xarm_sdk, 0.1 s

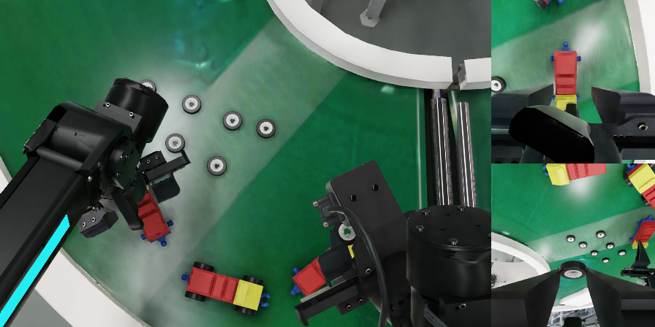R 416 -65 206, 44 36 -82, -64 77 0, 27. L 409 191 53, -5 2 -100, -67 74 5, 50. Camera 328 19 750, 24 6 -97, 24 -97 0
right.set_servo_cartesian([416.4, -65.1, 206.1, -179.9, 35.0, -140.5])
right.set_gripper_position(276)
left.set_servo_cartesian([409.0, 191.2, 53.2, 177.2, -1.1, -137.8])
left.set_gripper_position(504)

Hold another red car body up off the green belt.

right.set_servo_cartesian([416.4, -65.1, 206.0, -179.9, 35.0, -140.5])
right.set_gripper_position(137)
left.set_servo_cartesian([415.4, 185.2, 43.1, 178.6, -0.9, -138.3])
left.set_gripper_position(517)
